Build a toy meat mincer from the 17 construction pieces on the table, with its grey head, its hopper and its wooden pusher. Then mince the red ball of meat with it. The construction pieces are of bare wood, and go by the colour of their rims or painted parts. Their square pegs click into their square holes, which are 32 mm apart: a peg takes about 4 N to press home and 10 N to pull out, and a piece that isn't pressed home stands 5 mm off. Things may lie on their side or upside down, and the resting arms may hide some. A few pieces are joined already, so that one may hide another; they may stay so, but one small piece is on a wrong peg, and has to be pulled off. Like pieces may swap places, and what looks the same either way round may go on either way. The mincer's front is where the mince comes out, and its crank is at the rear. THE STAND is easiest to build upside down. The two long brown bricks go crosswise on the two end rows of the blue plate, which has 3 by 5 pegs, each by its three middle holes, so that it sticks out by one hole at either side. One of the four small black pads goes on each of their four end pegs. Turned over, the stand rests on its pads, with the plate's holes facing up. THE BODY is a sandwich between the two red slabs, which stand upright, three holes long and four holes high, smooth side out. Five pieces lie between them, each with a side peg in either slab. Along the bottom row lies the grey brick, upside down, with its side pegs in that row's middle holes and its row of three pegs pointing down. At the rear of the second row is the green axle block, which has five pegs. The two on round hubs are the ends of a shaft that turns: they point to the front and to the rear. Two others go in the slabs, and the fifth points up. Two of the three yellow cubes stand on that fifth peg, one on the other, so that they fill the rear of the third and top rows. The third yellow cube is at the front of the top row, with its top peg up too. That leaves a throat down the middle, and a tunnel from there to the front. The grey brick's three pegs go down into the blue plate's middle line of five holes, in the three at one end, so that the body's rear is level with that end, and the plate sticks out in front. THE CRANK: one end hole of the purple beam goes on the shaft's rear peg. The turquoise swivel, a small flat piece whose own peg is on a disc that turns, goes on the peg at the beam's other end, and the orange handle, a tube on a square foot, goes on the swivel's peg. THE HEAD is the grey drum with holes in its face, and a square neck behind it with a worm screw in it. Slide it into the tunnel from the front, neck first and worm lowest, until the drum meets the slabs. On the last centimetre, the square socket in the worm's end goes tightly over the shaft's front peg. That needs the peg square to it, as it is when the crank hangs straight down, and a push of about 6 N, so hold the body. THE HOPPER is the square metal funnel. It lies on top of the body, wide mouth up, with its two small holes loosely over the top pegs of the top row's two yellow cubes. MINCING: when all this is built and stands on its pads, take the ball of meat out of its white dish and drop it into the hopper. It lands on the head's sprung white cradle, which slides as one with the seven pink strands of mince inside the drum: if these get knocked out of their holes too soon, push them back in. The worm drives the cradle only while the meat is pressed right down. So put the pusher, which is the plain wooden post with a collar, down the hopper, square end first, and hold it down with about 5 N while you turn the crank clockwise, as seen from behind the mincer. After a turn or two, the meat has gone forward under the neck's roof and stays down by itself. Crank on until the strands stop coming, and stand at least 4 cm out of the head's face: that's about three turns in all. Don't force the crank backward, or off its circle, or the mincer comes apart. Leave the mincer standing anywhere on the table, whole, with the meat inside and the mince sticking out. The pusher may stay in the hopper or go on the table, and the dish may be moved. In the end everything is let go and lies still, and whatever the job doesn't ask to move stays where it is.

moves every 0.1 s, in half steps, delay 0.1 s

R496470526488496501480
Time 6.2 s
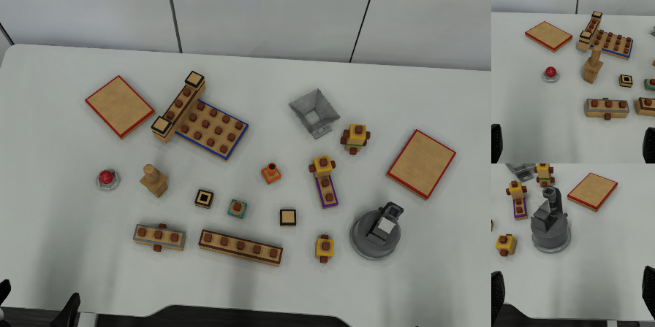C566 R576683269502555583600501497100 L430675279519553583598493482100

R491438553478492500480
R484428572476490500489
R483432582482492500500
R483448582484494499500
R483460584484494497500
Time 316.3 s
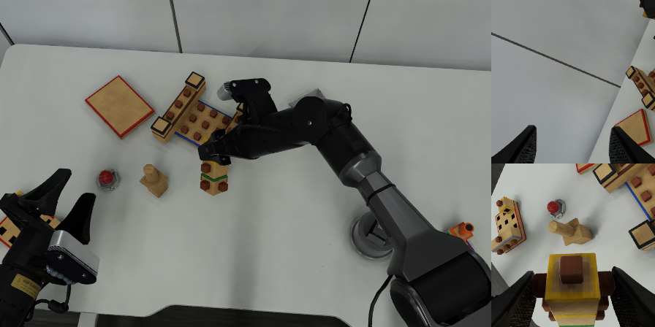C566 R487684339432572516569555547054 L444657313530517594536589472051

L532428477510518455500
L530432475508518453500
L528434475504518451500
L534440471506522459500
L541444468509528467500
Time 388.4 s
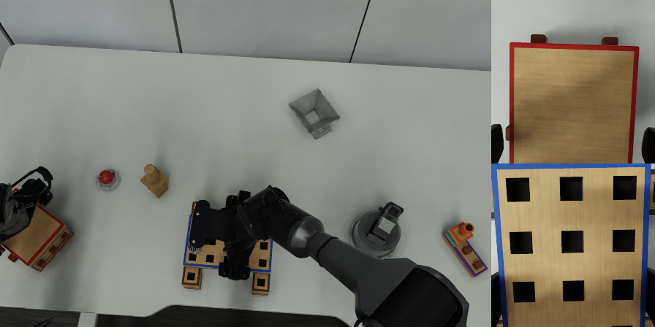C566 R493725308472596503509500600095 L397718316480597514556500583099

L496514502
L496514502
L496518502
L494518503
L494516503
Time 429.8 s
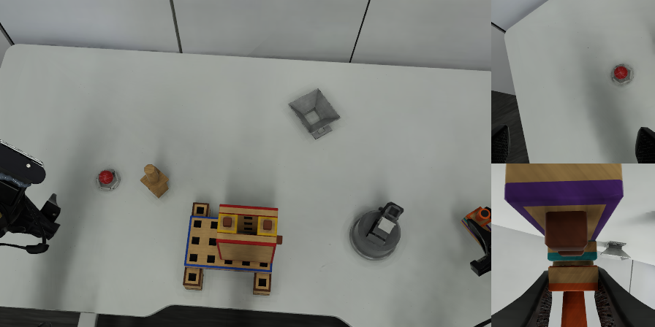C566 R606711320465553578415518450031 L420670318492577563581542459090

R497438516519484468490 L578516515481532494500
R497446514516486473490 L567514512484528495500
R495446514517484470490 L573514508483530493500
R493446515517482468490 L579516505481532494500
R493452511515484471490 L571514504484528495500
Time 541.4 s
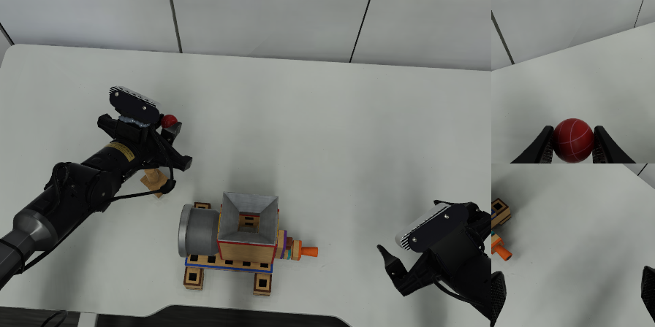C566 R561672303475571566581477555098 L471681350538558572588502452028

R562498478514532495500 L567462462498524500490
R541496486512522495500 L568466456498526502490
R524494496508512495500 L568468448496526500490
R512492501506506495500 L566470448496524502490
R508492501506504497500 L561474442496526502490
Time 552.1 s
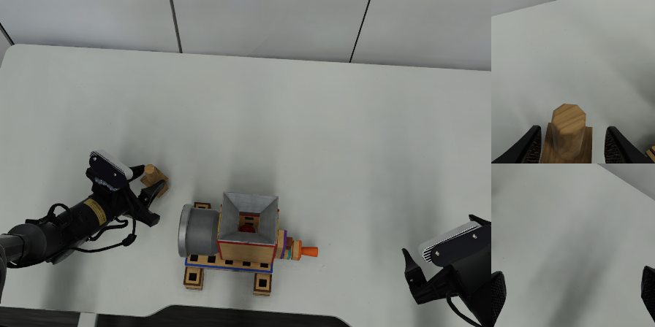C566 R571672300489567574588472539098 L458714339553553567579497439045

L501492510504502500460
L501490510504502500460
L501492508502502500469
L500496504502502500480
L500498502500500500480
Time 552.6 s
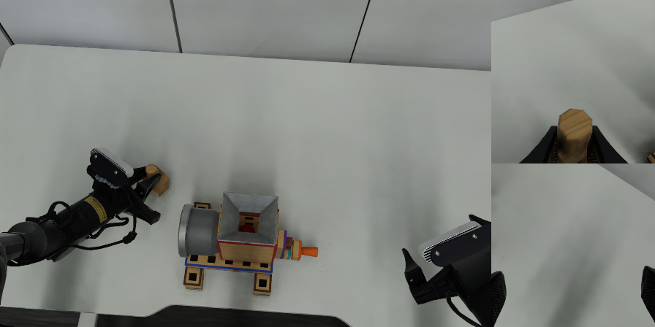C566 R571672300489567574588472539098 L459713340554552567579498438020

L498500500500500500480
hold
hold
hold
hold
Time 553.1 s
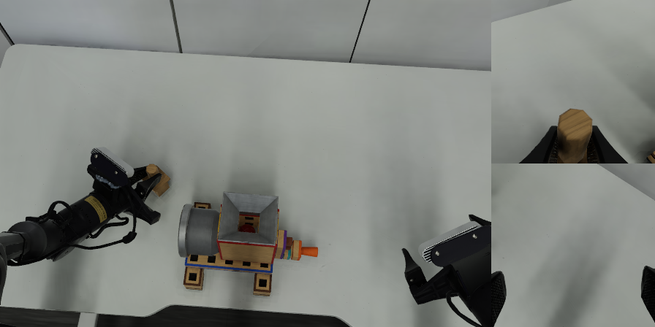C566 R571672300489567574588472539098 L459713340554552567578499438020

R490510505495506514460 L500476502
R483520512490512527460 L500454502
R477522512487516533460 L497430512508498501490
R475524514487518535479 L492420523514496505490
R477522514487516531491 L490422527516494505490
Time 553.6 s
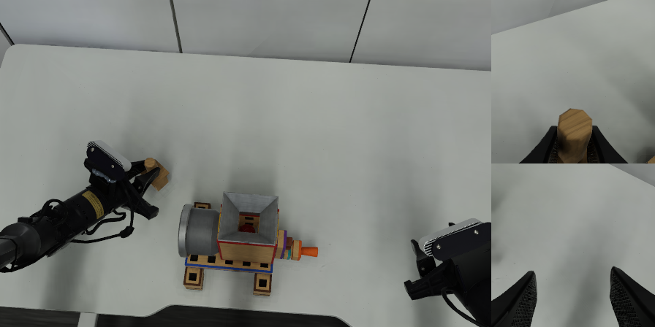C566 R569673300486568572592483534049 L458706341554550568578500438020

R479522514487516531500 L487422533519492508490
R479522514487516531500 L483422538521490510490
R479522512487516529500 L483426538523488510490
R479522510487516529500 L483424538523486510490
R479522510485518529500 L479420540523484512490
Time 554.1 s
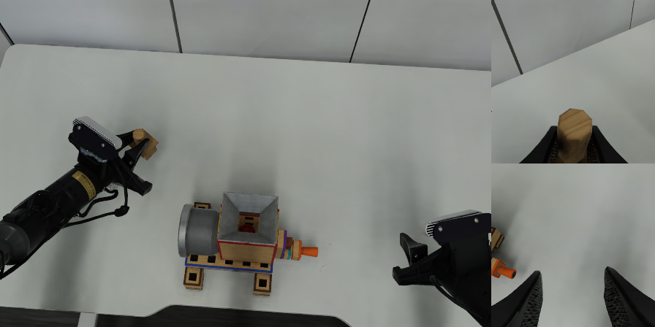C566 R565677302480570568597503525044 L455691349547542577582512444020

R479522510485516529500 L479422540521484512490
R479524510484518527500 L477422540519482512490
R479524510484518527500 L475422540515480515490
R479522510484518527500 L475424538513480515490
R479522510484518527500 L485420535507482513490
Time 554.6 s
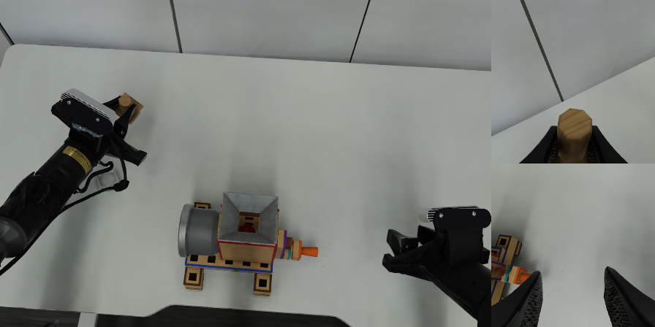C566 R561681304475573564597522512044 L451677358534535587586527456020

R479524510482518528500 L497418530501484512490
R481522508484518525500 L502422524499486510490
R479526508480520528500 L507454507489492509490
R474528506479524532500 L509484493481496510490
R472530506477526532500 L530492481476504506490
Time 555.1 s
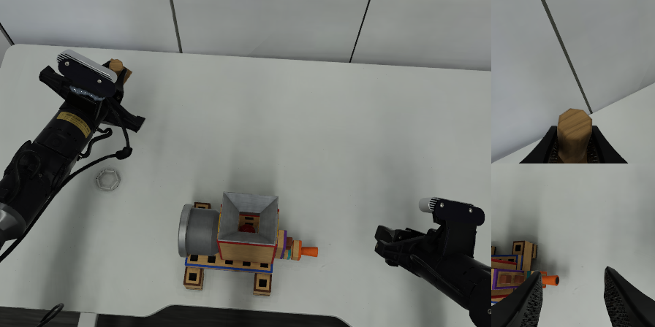C566 R557686305470575559591541494044 L450664365522539589587534464020

R480522506484518524500 L534492481482510504490
R482522506484518522500 L556480477480518500490
R486518505485514517500 L554480479484518499490
R482522504482518522500 L567482468482526500490
R480526504478522524500 L575492459480530500490
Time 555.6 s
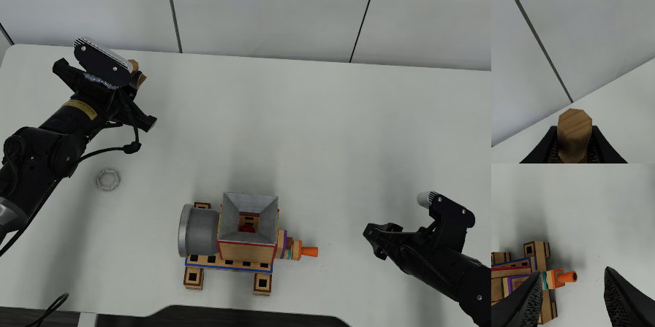C566 R555690306466577555583551479044 L457661362528549583583531454020

R482522502482518520500 L565498464482528500490
R482524502480520522500 L569498458482530498490
R480526502480522522500 L572496453484534495490
R482522502482520520500 L565496458486528497490
R482524502480522520500 L566494452488532495490
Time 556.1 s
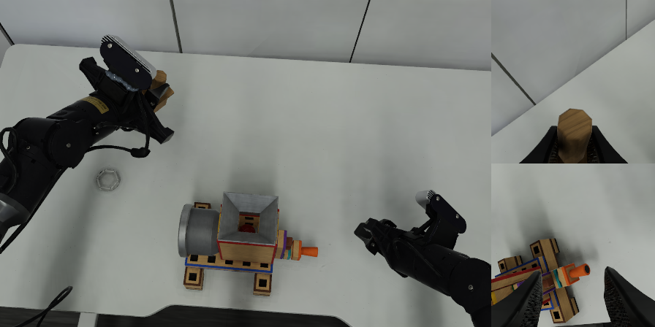C566 R551694306463578550572558461044 L470659355543557570573524436020

R480526502478524522500 L569492446488534495490
R482524500480520520500 L560492453490532495490
R482524500480522520500 L563490444490534495490
R482526498478522520500 L565488438489536493490
R484524499479520516500 L556490447492532495490
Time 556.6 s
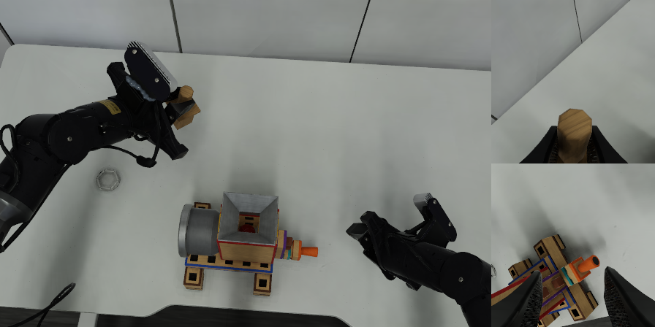C566 R548698306460580545556560443044 L482657345558560555558516420020

R484526497478522518500 L557486439491534493490
R482528498476524520500 L560484432491538493490
R484522497479520516500 L551486441493532493490
R484524497477522516500 L552484435493536491490
R482528496476526518500 L554484427493538491490
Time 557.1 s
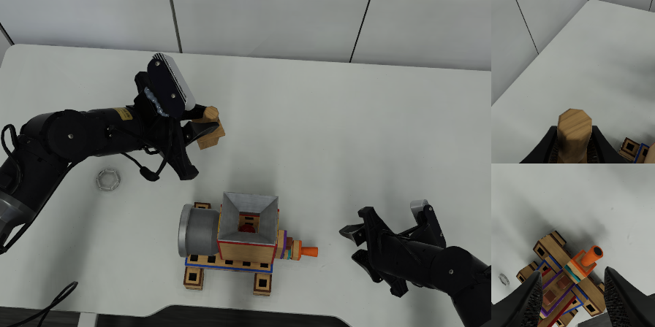C566 R546702305458581541542557429044 L490655336569560541543511411020

R486524497479522516500 L545484436493532491490
R484526495477524516500 L544486428493536491490
R484528495473526516500 L543486420493540489490
R486524495477520514500 L536486431495534490490
R485526493475522514500 L535492423493536489490
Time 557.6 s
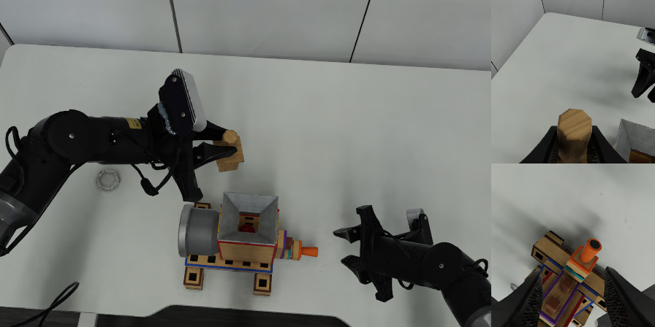C566 R543707304456582536522548415044 L498652324580556521522506403020

R483528491475524514500 L534496413489538489490
R487524491479522512500 L527500423489532491490
R487524491477522512500 L522520428489528493490
R487524493479520510500 L515536438489522493490
R487524493479520510500 L511542441489520493490
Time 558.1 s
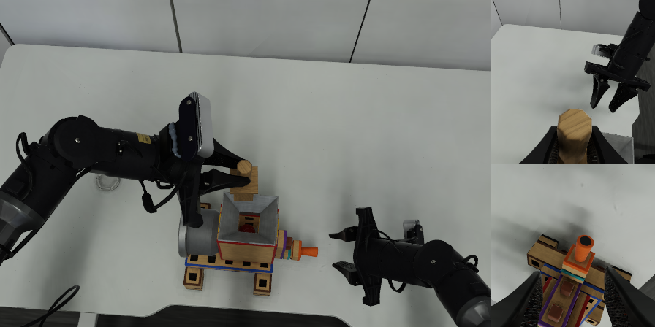C566 R540711303455584531506538408044 L502655313584553505506499400020

R489518493483516510500 L510530451492518495490
R488524497487514507500 L507510463495512494490
R486528499488510505500 L506498473498510496490
R484532499488508505500 L504494478498508496490
R486528499490506505500 L504492480498506496490
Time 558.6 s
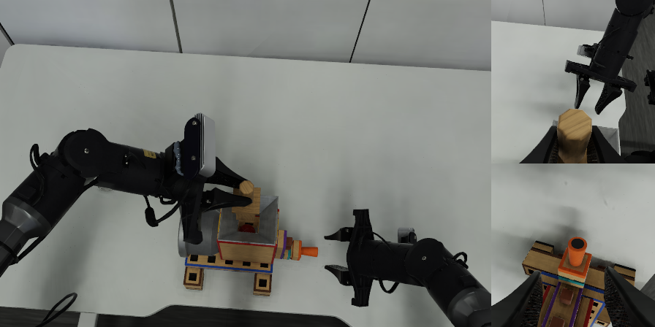C566 R539714303454584529497531405044 L503660310585552500502497400020

R488524499492506503500 L504492480498506496490
R488522499494504503500 L504492480498506496490
R488522499494504503500 L504494482498506496490
R488522499494504503500 L503498486
R492520499494502503500 L501500492
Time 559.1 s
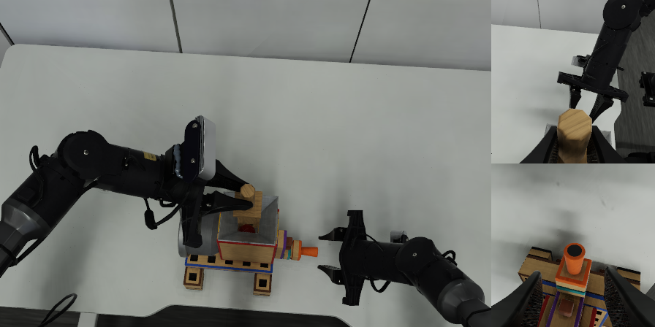C566 R536718303454584528493528404044 L503659308586551498500496400020

R496514496
R498510496
R498508496
R498508496
R498506496
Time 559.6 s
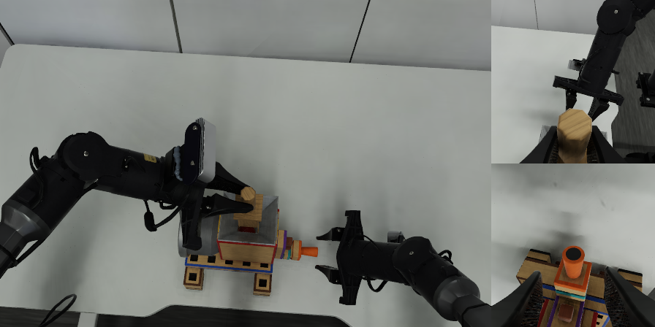C566 R536719304454584528492527404044 L503659307586551497499496400020

R500504496
R500504496
hold
hold
hold
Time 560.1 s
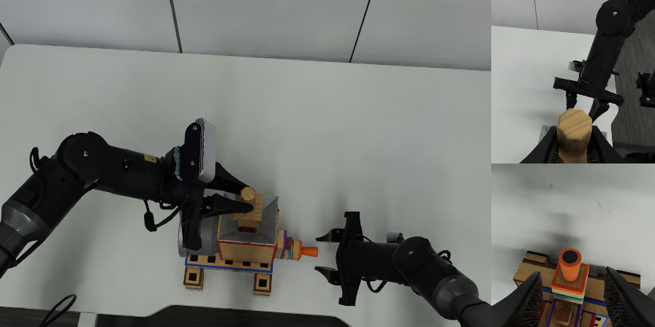C566 R536720303454584527492526404044 L503659307586551497499496400020

hold
L502508500
L502518498500502502490
L502532500
L502542504
L503548506
